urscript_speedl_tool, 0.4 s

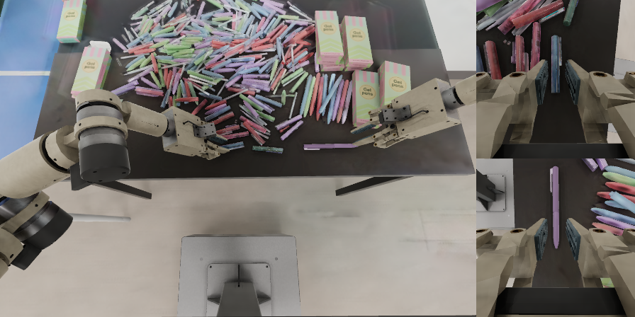R 297 519 206, -37 93 0, 0 0 100, 23. L -42 561 199, 52 85 11, 21 0 -98, 21. Base. Head 0 74. Camera 592, 0 96 28, 100 0 0

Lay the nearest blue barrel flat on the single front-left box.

speedl(in_tool([0.000, 0.000, 0.000, 0.00, 0.00, 0.00]), a=5) # right
rq_move(175) # right
speedl(in_tool([-0.012, 0.000, 0.020, 0.00, 0.00, 0.00]), a=5) # left
rq_move(187) # left
set_base([0.000, 0.000, 0.000])
set_head([0.00, 0.00])
